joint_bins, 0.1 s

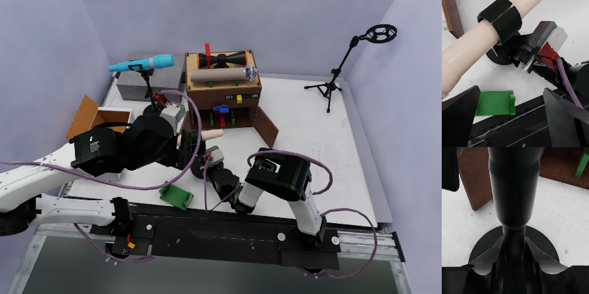R joints 68 120 34 79 35 4, 251 63 55, 84 54 -10, 54 -84 1, 17. L joints -65 53 65 -54 -27 -34, 158 111 265, 69 -40 -61, -39 -91 16, 64. Camera -188 -13 849, 53 2 -85, 7 -100 2

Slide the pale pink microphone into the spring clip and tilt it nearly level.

128 128 128 128 128 128 0 136 132 132 126 141 145 192
